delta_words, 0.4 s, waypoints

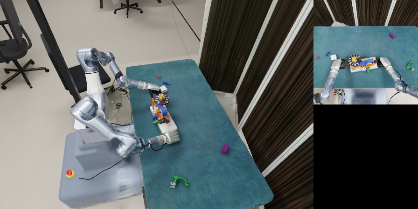R 70 1124 729, -30 54 79, 93 0 36, 0, tips -16 102 94, -37 108 127, -34 77 77, -48 82 64, -65 80 58. L -5 1086 1018, 24 74 -62, 93 0 37, 14, tips -6 102 109, 12 113 144, 13 82 71, 32 78 72, 49 80 66. Camera 1142, -1 75 67, 100 1 0

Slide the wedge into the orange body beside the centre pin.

R left 6 up 1 away 8 tipaway 1 ccw 1 close 1t500500501m500500500 L right 1 near 4 tipaway 0 close 14t500500500i500500500
